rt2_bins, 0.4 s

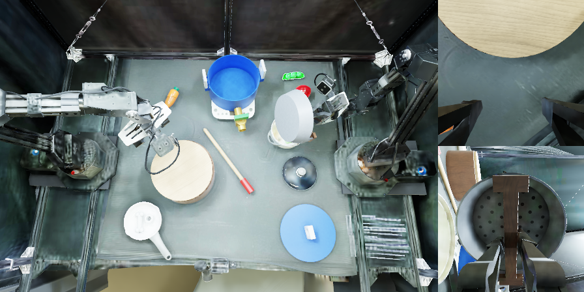R 123 -236 149, -24 95 21, 6 -20 98, 16. L 66 226 134, 1 0 -100, -67 75 0, 62. Camera -211 12 924, 29 1 -96, 2 -100 0

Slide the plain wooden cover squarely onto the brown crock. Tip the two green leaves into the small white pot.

0 123 145 136 72 113 131 255 128 128 128 128 128 128 1
